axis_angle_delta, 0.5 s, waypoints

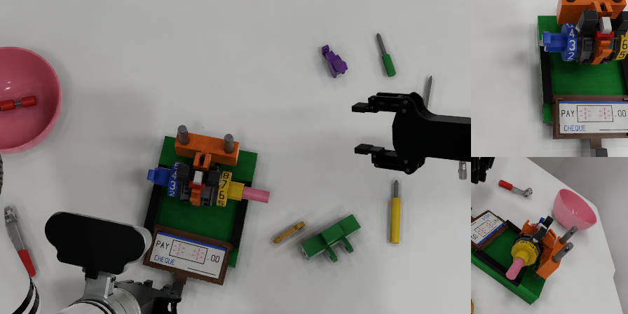R 394 -169 173, 36 77 -53, 80 4 59, 46. L 239 92 92, 28 -23 -93, -32 -94 13, 20. Camera 102 9 1035, 30 -3 -95, -9 -100 0

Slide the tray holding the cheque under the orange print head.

right position: 0.0 0.0 0.0; gripper: 4.5
left position: 0.6 -2.2 -5.0; rotation: 0.96 0.27 0.05 8.5; gripper: 2.0
